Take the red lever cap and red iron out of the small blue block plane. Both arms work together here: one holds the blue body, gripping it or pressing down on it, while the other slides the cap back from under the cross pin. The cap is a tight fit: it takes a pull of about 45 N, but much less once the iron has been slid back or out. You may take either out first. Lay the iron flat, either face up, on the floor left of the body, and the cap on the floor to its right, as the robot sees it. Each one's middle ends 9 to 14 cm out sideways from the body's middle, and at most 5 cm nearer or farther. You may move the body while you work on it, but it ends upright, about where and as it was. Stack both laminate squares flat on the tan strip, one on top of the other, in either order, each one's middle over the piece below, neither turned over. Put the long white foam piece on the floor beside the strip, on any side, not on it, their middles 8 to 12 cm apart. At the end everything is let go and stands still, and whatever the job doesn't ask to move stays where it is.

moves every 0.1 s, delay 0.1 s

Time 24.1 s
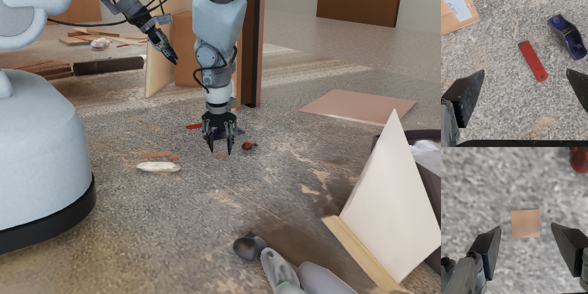C523 R503623524504599514593501462051e503492442 L466574594561579503505500400080e351458609

R499503500e507487514
R502502500
R502503499
R500503500
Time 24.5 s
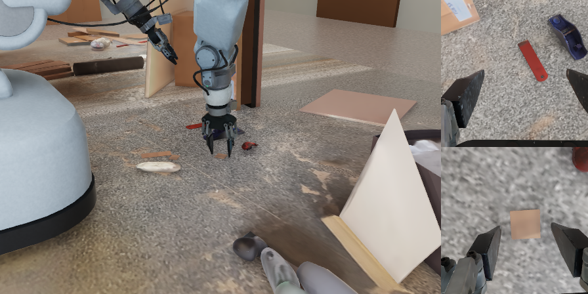C523 R503624524504599514593501463051e504489446 L466574594561579503505500400080e351458609

R500503500e505489512
R499503499e506487515
R500500500500500500500
R500500500
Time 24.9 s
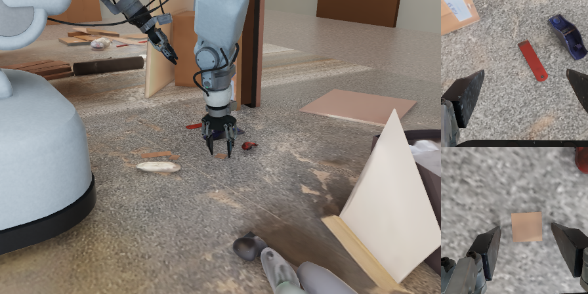C523 R502625524504599514593502462052e506486449 L466574594561579503505500400080e351458609

hold
hold
R500501500500499500482
R500501500500499500482
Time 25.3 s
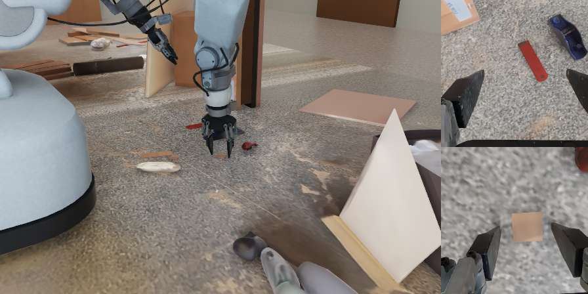C523 R502624524504599514592502462049e506486450 L466574594561579503505500400080e351458609

R499501499500500500487
R498501499e503491509
R498501499e504490512
R498502498
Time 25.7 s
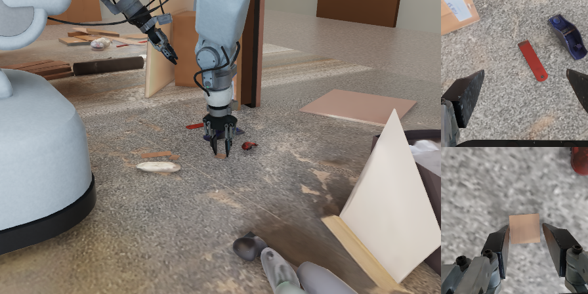C523 R503624524505599515592502461035e506484451 L466574594561579503505500400080e351458609

R498502498500499500490
R498502499500500500490
R497501499500500501493
R496501499
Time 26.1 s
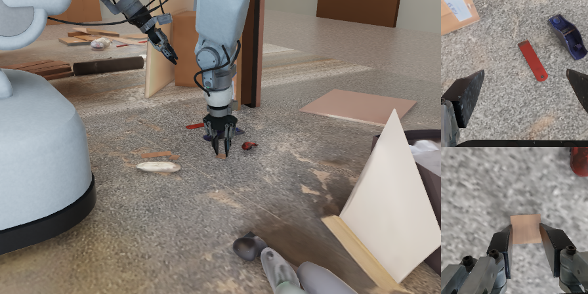C523 R503624524505599515592501462028e507483453 L466574594561579503505500400080e351458609

R497501499
R497501499
R489489499499499500506
R481478499
R459480503501497501500
R443488506501496501500e498501506
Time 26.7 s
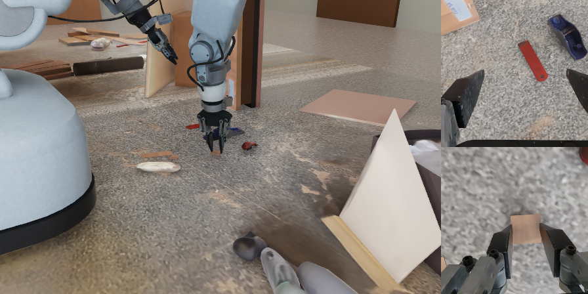C523 R498620523505599513593500463028e507482452 L466574594561579503505500400080e351458609

R429494506501495501500e493509512
R428498503500494500500
R434501499500494501500
R440500501500495501500
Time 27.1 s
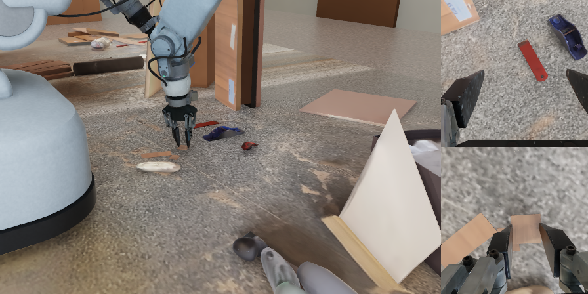C523 R473618525505599514595500469028e505485456 L466574594561579503505500400080e351458609

R459500500500497500500
R470500501500497501500e491515500
R489500499e495509495
R496498503
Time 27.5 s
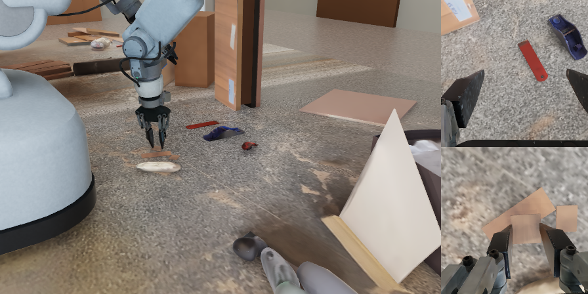C523 R457619525503599514597500474028e501491459 L466574594561579503505500400080e351458609

R502497504
R502498504
R502498504
R502498504
R501498502
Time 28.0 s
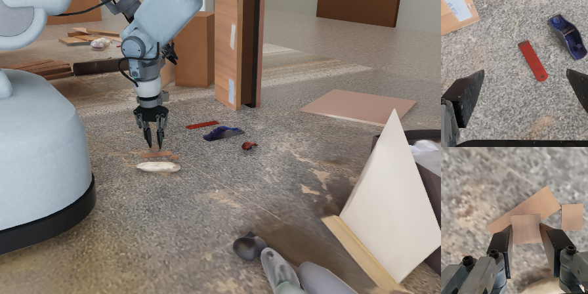C523 R457619525503599514596501474028e500491458 L466574594561579503505500400080e351458609

R501499501
hold
hold
R500500501500507500500
R500501501500513500500
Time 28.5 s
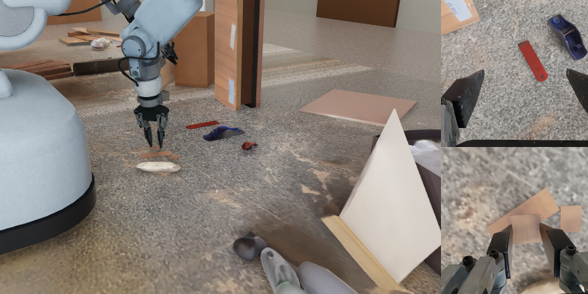C523 R457618526504599514596501472028e500492458 L466574594561579503505500400080e351458609

R499503500500520500500
R499504500500525500500e485524483
R498504501500526501500e483527481
R497504500500527502500
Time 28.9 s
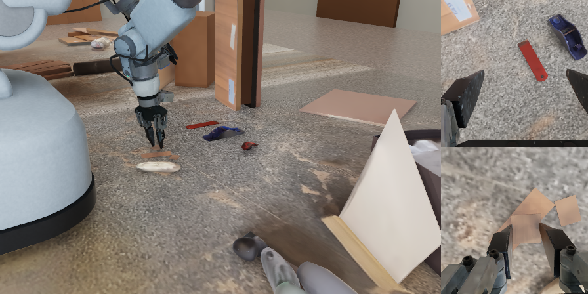C523 R457619526508599513584500445028e496498454 L466574594561579503505500400080e351458609

R499503500500527501500
R499504500500527500500
R498504501500526500500e479521491
R497504501500526501500e478521491
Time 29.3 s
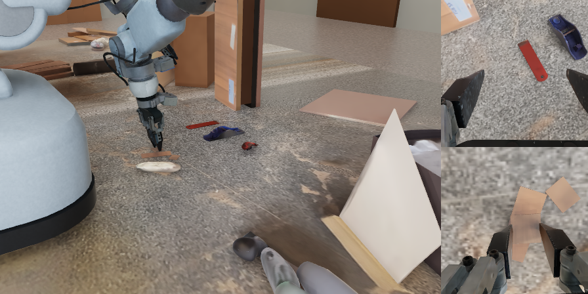C523 R457620525512599509556501417028e489506450 L466574594561579503505500400080e351458609

R498505500500523501500
R498504500500519500500
R498506499500512500500
R497508500500506501500
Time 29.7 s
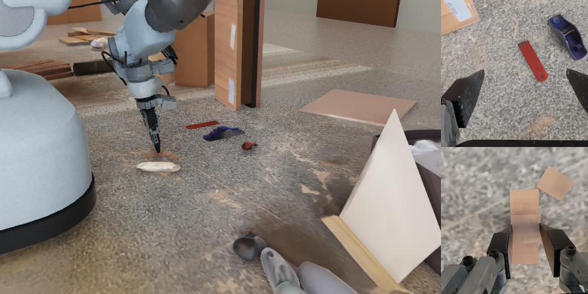C523 R457622525514599506529501404028e483512448 L466574594561579503505500400080e351458609

R499506499500503501500
hold
R499500500500501500518
R499500500500500500518
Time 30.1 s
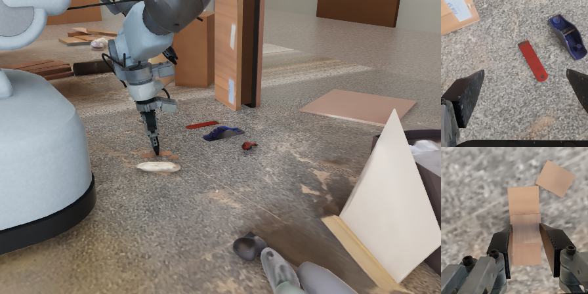C523 R457623525514599505526501403030e482513448 L466574594561579503505500400080e351458609

R499501500500500500513
hold
hold
hold
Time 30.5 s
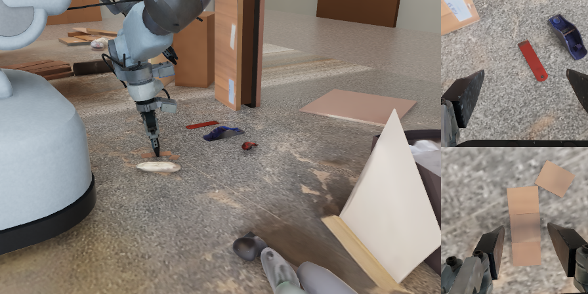C523 R457623525514599505525501403045e482513448 L466574594561579503505500400080e351458609

hold
R501490499500502500500
R503479499500503500500
R511483498500512500505
R519492497501520500505
R521501493500523500500
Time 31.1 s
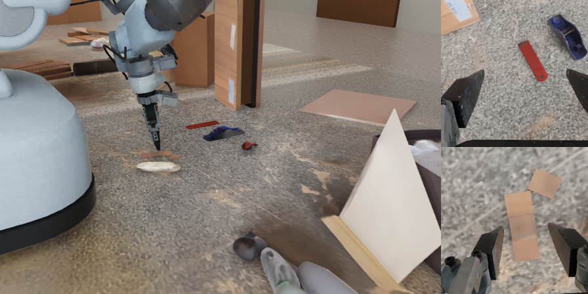C523 R459618525515599504514502401047e483512447 L466574594561579503505500400080e351458609

R522504491499524500500
R519504493500521501500
R517503494500518500500
R513502495500513500500
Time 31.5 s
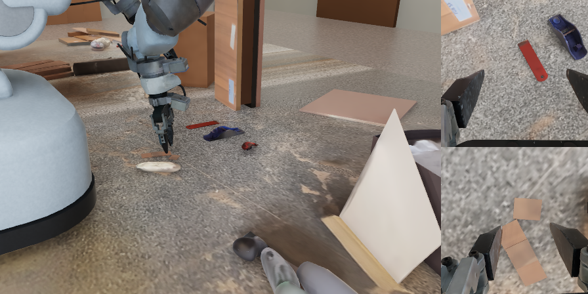C523 R466619522515599499482502402049e481514443 L466574594561579503505500400080e351458609

R508501497500508500500
R505501498500504500500
R502501499
hold
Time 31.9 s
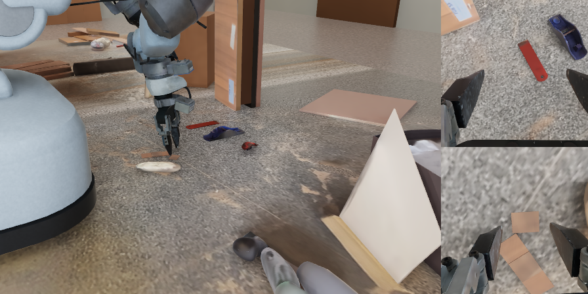C523 R469620521514599498473502404049e480515442 L466574594561579503505500400080e351458609

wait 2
R501503500
R500506500
R499505499
R498505500499500501500
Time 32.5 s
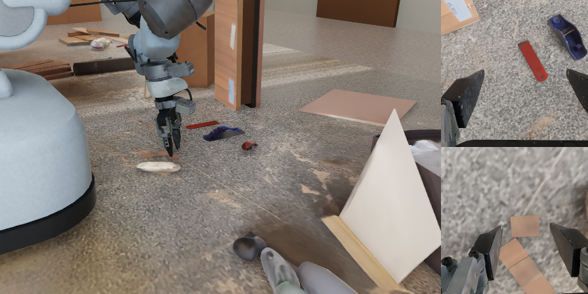C523 R469621520515599497472502404049e480515442 L466574594561579503505500400080e351458609

R499506500
R500505500
R499503500
R499502501
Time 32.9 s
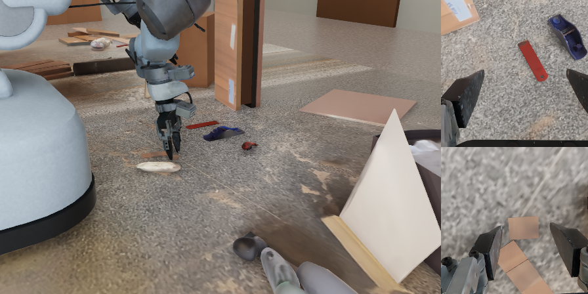C523 R469623520514599496472500404049e479516442 L466574594561579503505500400080e351458609

R499503501
R499503501e494504499
R498502501e493504499
R498502500
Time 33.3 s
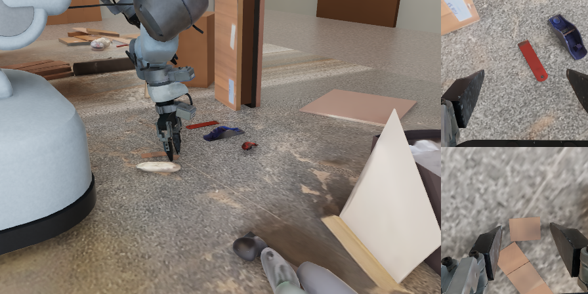C523 R469624520514599497472501404049e478516442 L466574594561579503505500400080e351458609

R499502500
R500503500
R500504500
R500500500
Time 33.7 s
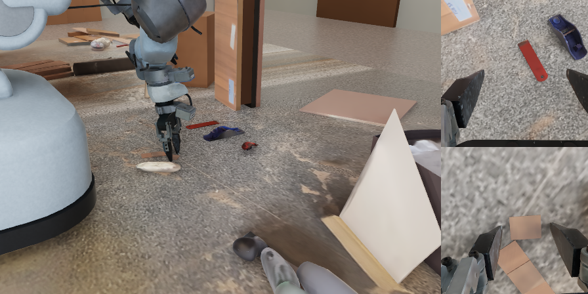C523 R469624520514599497472501404050e477517442 L466574594561579503505500400080e351458609

hold
hold
hold
R500500500500500500484
R500501500500500500484
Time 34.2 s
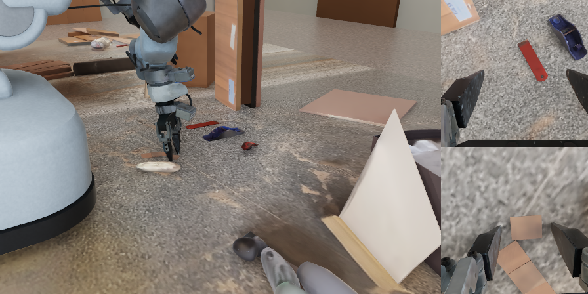C523 R469624521514599497472501404048e477517443 L466574594561579503505500400080e351458609

R500501500500500500489
hold
R500502499
R499503499
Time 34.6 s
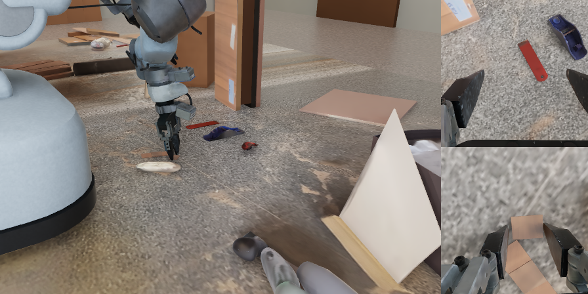C523 R469624521514599497472501404036e477517443 L466574594561579503505500400080e351458609

R500503499500500500489
R500503499500500500489
R499502499500500500492
R499499499
hold
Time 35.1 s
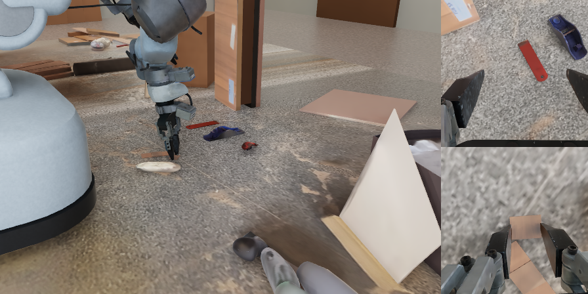C523 R469624521514599497472501404030e477517442 L466574594561579503505500400080e351458609

hold
R497489500500499500506
R495478501500498500500
R488480506500488500500
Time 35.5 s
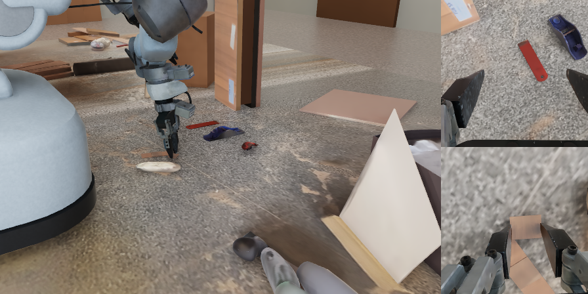C523 R468622520513599496472500404030e478516442 L466574594561579503505500400080e351458609

R482487508501479500500
R478495506500476500500e504497505
R479498506500476500500
R482499506500480500500
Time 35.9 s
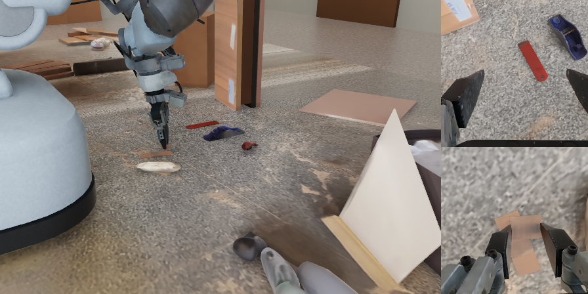C523 R462617523514599501499501400030e481514443 L466574594561579503505500400080e351458609

R485499506500483500500
R489500504500487500500
R492500503501491500500
R496500501500495500500
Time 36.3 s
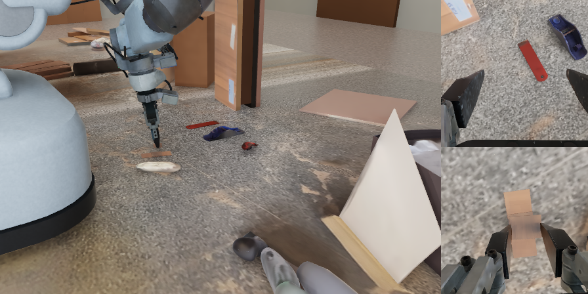C523 R457617525513599503520501402030e482513445 L466574594561579503505500400080e351458609

R498500500e504497504
hold
hold
hold
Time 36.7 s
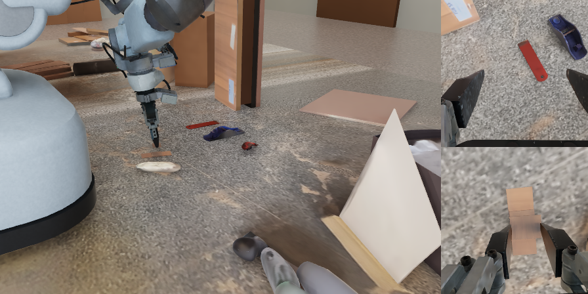C523 R457617525513599504523501403030e483513446 L466574594561579503505500400080e351458609

hold
R498508501
R499515502
R499516499
R500513497
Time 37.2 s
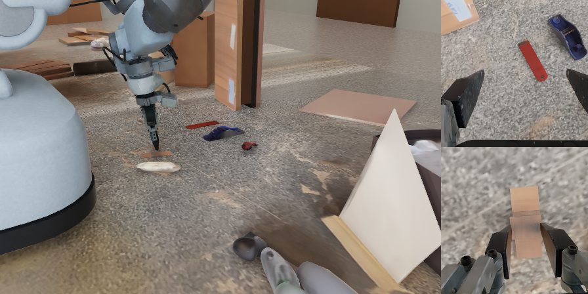C523 R456620526513599504523501403030e481513447 L466574594561579503505500400080e351458609

R499507498
R499503499
R499501500501500500518
R499501500501500500518
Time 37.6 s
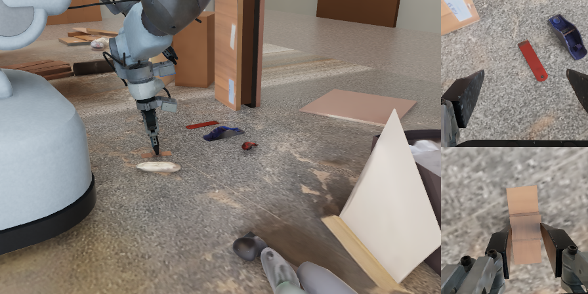C523 R456623525513599504523501403032e480514448 L466574594561579503505500400080e351458609

R499500499500500500513
hold
hold
hold
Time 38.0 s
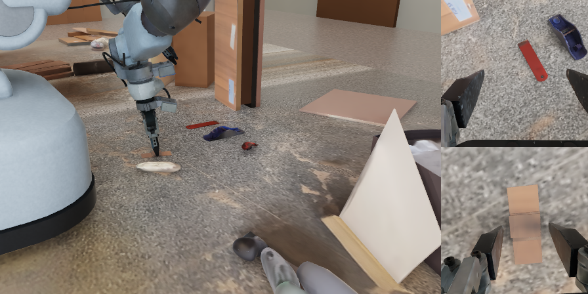C523 R456623525513599504523501403047e481514447 L466574594561579503505500400080e351458609

hold
R500487500
R500474499
R500455502501500500540
R499442503501500500540
R499439508502500501532
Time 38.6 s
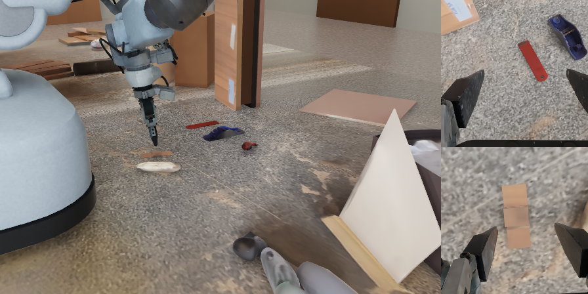C523 R456611523514599503523499403067e484511446 L466574594561579503505500400080e351458609

R498443507502500501513
R500458505
R499471505e518480510
R501485503e515484509
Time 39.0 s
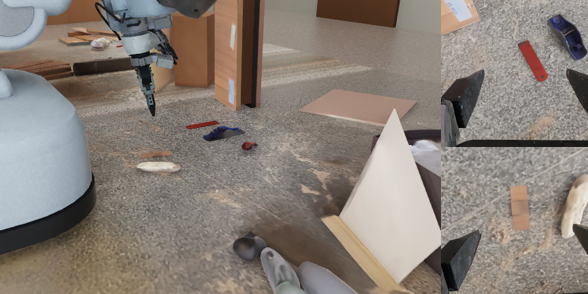C523 R455592524513599504523500403089e490506446 L466574594561579503505500400080e351458609

R504494503
hold
hold
hold
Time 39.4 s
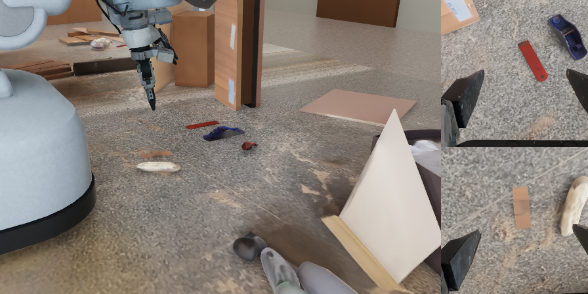C523 R456589525513599504523501403089e493503448 L466574594561579503505500400080e351458609

hold
hold
hold
hold
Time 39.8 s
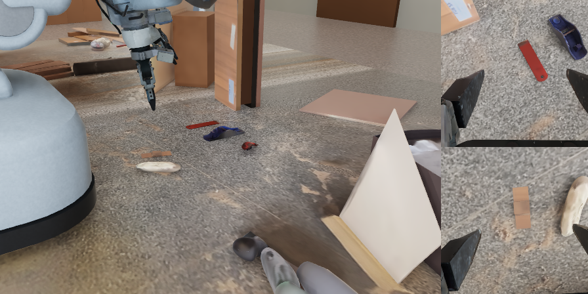C523 R456589525513599504523501403089e493503448 L466574594561579503505500400080e351458609

hold
hold
hold
hold
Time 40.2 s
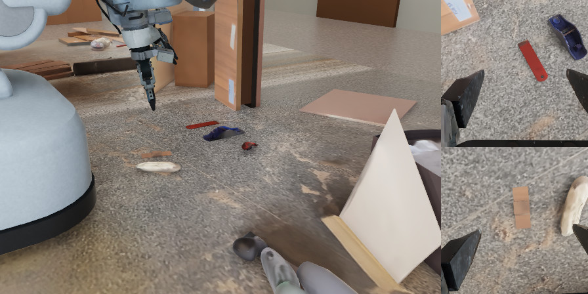C523 R456589525513599504523501403089e493503448 L466574594561579503505500400080e351458609

hold
hold
hold
hold
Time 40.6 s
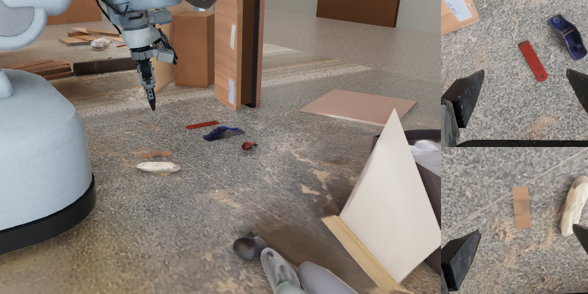C523 R456589525513599504523501403089e493503448 L466574594561579503505500400080e351458609

done
